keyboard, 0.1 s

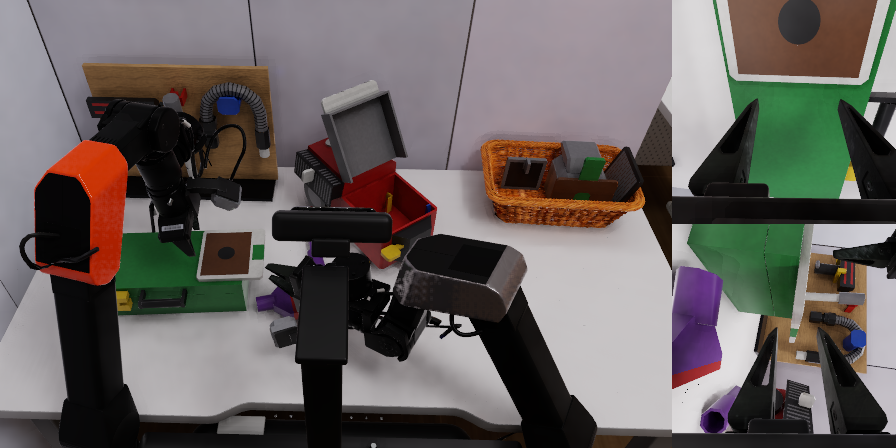R -104 776 656, -83 11 54, -13 -99 -1, 27. L -251 733 693, 13 99 8, 4 8 -100, 56. Camera 859, 0 71 70, 100 0 0

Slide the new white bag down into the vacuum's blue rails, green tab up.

L> f1
